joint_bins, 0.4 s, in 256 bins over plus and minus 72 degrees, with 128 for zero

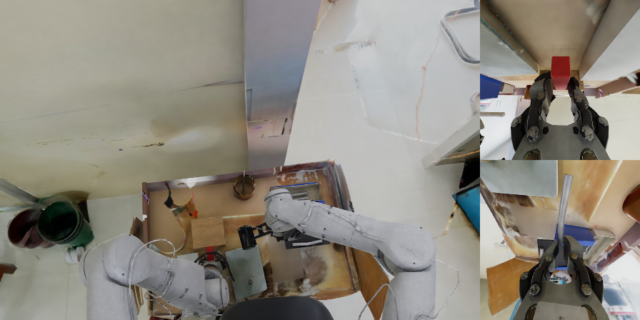R joints 1 -63 -18 -88 -19 -35 68, 398 -107 115, -4 0 -100, 98 20 -4, 8. L joints -9 -81 55 -111 85 -33 -49, 335 112 49, 48 2 -88, -5 100 -1, 26. Camera 185 26 1280, 38 -3 -93, -8 -100 0

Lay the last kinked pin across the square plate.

132 150 125 124 128 114 126 0 128 128 128 128 128 128 128 0
